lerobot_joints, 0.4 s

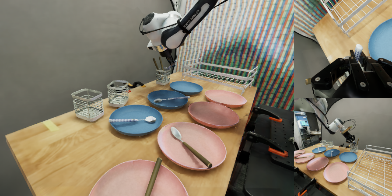R joints 2 48 -4 -82 -50 118 -20, 706 -181 138, -2 -72 -69, -75 47 -47, 12. Camera 230 630 319, 59 -69 -42, -75 -66 3
{"j1.pos": 1.9, "j2.pos": 47.7, "j3.pos": -4.5, "j4.pos": -82.1, "j5.pos": -50.3, "j6.pos": 117.8, "j7.pos": -20.0, "grip.pos": 14}

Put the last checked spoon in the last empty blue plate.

{"j1.pos": 1.9, "j2.pos": 34.9, "j3.pos": -3.7, "j4.pos": -91.5, "j5.pos": -49.6, "j6.pos": 114.9, "j7.pos": -23.2, "grip.pos": 0}
